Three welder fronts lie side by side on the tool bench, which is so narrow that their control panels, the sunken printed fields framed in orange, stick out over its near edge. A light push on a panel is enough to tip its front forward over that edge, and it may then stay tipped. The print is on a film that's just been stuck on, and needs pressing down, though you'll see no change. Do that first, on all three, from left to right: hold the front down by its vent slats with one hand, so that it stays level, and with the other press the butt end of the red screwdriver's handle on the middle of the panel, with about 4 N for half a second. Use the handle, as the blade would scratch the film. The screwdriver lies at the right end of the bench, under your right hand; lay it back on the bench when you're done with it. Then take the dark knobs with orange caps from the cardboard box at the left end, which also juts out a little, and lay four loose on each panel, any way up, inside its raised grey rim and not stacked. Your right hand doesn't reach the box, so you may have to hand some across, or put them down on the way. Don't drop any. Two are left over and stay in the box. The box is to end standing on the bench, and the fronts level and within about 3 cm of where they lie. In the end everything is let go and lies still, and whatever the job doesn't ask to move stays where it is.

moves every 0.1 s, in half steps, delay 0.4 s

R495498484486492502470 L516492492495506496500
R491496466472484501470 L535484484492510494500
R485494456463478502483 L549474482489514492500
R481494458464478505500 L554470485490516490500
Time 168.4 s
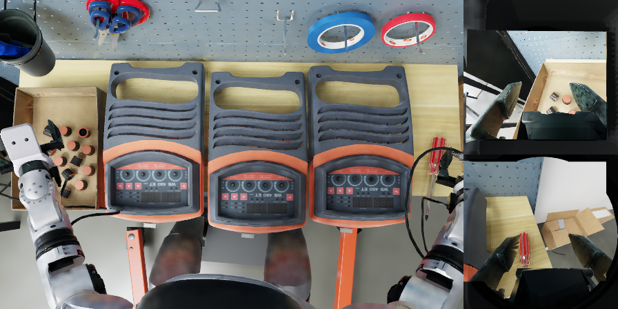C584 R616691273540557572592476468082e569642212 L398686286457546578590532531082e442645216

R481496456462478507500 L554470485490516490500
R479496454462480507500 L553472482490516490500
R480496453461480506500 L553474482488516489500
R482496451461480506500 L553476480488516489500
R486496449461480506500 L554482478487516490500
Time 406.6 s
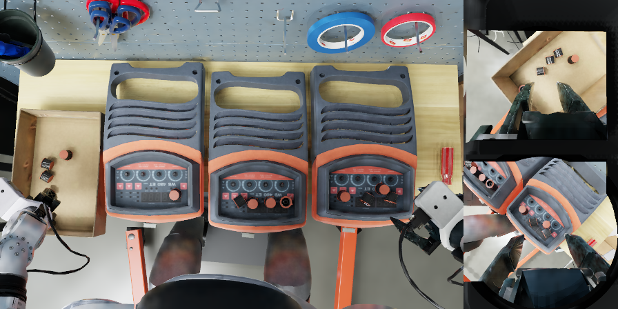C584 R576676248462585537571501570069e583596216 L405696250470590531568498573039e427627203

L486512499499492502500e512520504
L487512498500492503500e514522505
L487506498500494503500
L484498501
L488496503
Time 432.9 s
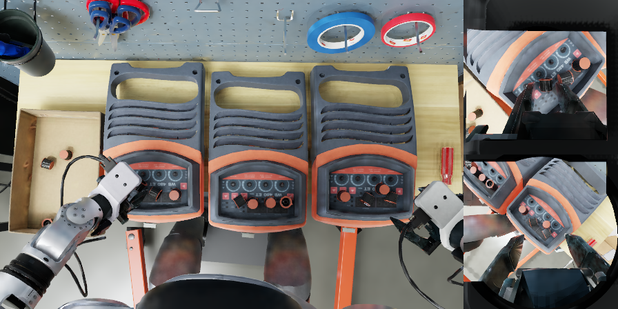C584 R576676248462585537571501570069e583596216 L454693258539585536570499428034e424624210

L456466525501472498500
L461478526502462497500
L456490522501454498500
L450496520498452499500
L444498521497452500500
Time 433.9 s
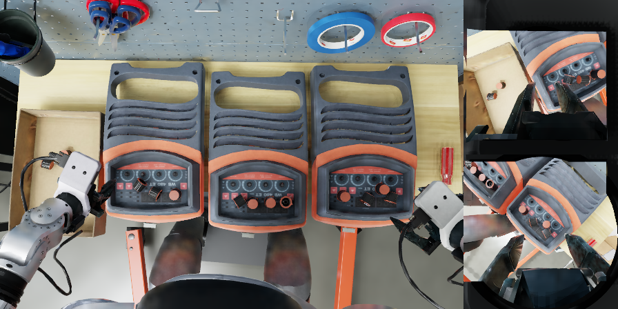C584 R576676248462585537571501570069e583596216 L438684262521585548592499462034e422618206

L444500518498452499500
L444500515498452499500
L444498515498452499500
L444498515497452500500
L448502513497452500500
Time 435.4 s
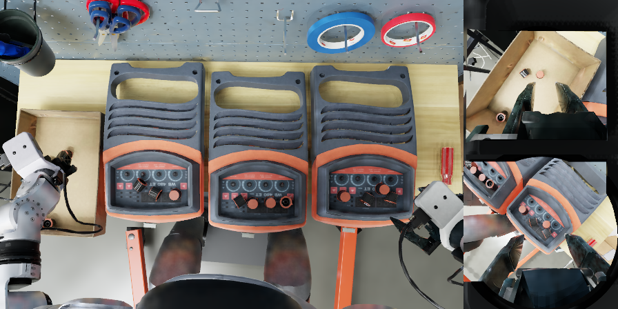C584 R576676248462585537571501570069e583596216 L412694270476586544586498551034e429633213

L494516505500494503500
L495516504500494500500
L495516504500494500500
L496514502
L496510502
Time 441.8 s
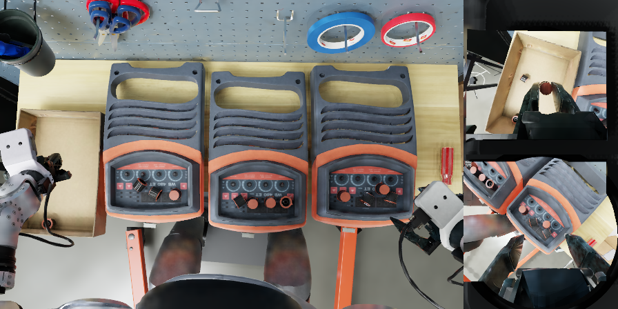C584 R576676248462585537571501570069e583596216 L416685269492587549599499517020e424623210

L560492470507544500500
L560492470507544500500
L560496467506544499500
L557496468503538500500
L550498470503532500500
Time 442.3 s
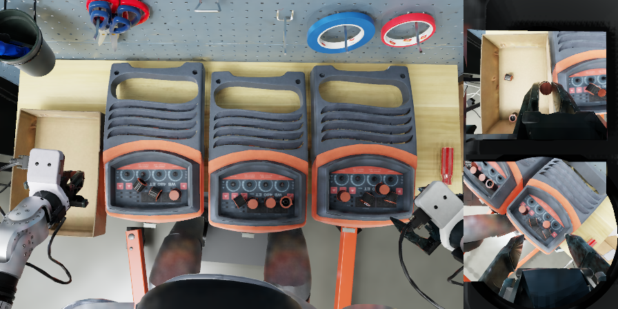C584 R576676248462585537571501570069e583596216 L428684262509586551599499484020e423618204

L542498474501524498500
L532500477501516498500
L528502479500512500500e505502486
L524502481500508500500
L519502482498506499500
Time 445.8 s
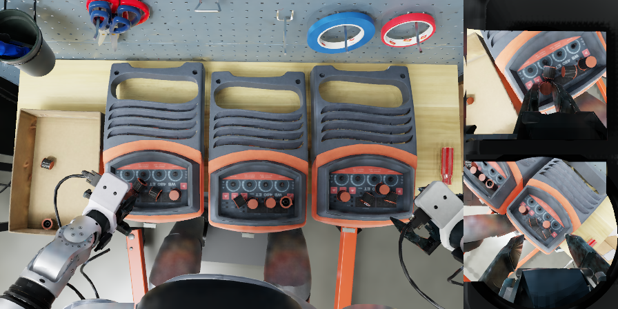C584 R576676248462585537571501570069e583596216 L449694254528584546586499449020e426624202

L499500502500500500507
hold
hold
hold
L498492499
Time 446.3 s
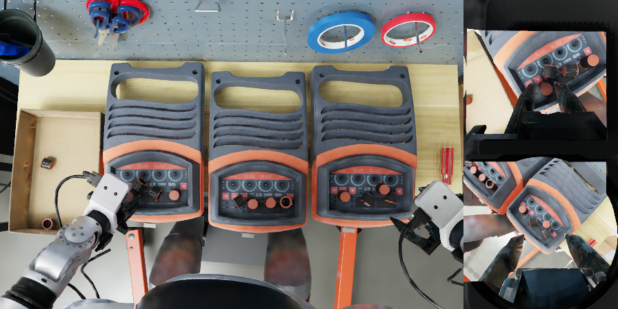C584 R576676248462585537571501570069e583596216 L449694254528584546586499449032e426624201

L498482496
L498470496
L497462498
L497446500501498498539
L499434502501498498539
L500426500504490498524
L501424498504482498505
L502448501504484498500
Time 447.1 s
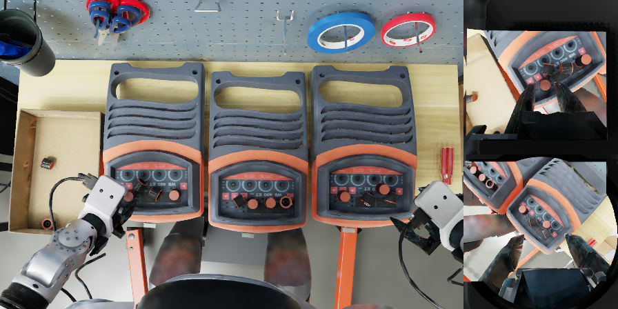C584 R576676248462585537571501570069e583596216 L449689252528585545586500448039e425620200

L503472510506494499500
L500490510
L500498503
hold
hold
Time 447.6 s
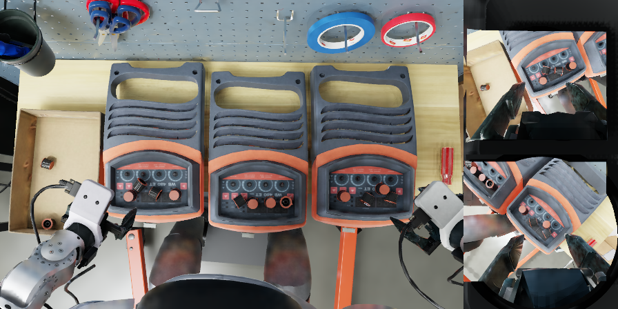C584 R576676248462585537571501570069e583596216 L448676251524584548590499456070e423611197

hold
hold
hold
hold
hold
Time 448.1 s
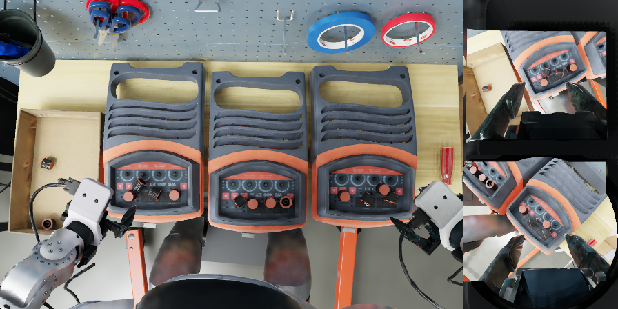C584 R576676248462585537571501570069e583596216 L448676251524584549590500456070e423611197

hold
hold
hold
hold
hold
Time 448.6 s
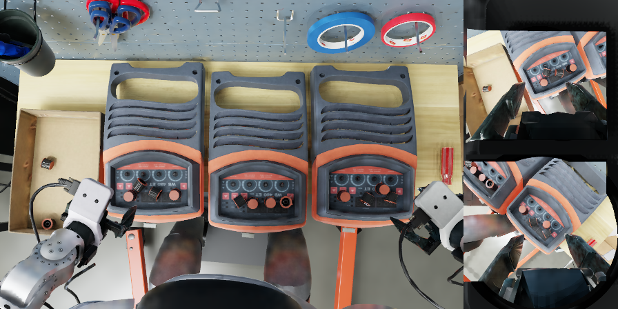C584 R576676248462585537571501570069e583596216 L448676251524584549590500456070e423611197

hold
hold
hold
hold
hold
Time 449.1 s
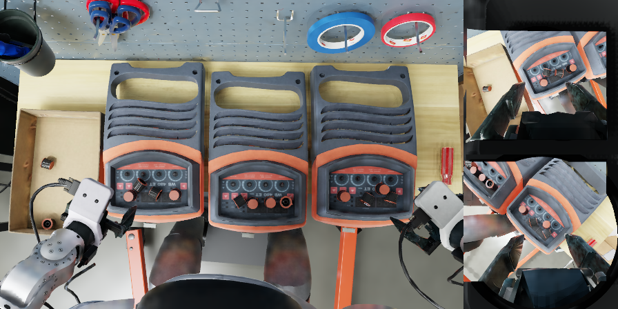C584 R576676248462585537571501570069e583596216 L448676251524584549590500456070e423611197

done
